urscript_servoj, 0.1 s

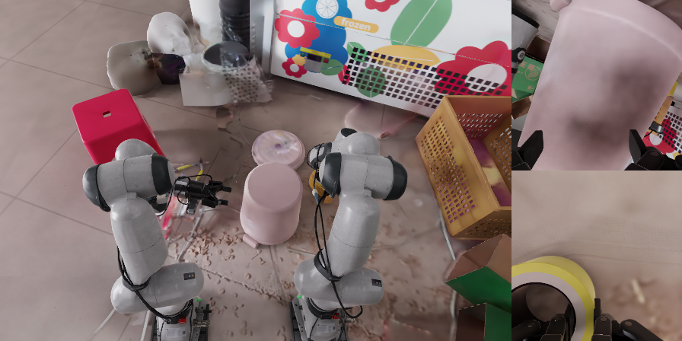R joints -8 27 -6 -124 3 148 11, 534 -403 45, -4 -1 -100, -47 -88 3, 23. L joints 11 28 0 -133 -68 88 -44, 397 75 171, -18 -98 -10, 90 -12 -42, 89. Camera -186 2 1274, 54 -3 -84, -3 -100 2
servoj([-0.1375, 0.4705, -0.1094, -2.1608, 0.0576, 2.5889, 0.1851]) # right
rq_move(191) # right
servoj([0.1909, 0.4802, 0.0028, -2.3208, -1.1904, 1.5382, -0.7601]) # left
rq_move(0) # left

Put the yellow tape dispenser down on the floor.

servoj([-0.1452, 0.4719, -0.0917, -2.1543, 0.0799, 2.6162, 0.1742]) # right
rq_move(255) # right
servoj([0.1969, 0.4830, -0.0022, -2.3038, -1.2028, 1.5133, -0.7833]) # left
